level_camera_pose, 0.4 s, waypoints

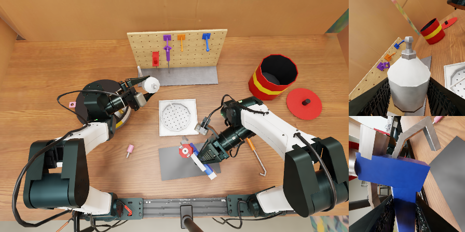R 71 649 82, -77 39 -51, 15 88 45, 28. L -94 611 331, 84 7 54, 36 67 -65, 52. Camera 801, -1 94 34, 100 1 0
R518662270423539449515588545028 L476653333584507554536567435052

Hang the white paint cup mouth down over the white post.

R518662270423539449515588545000 L466653353585506553551516416011
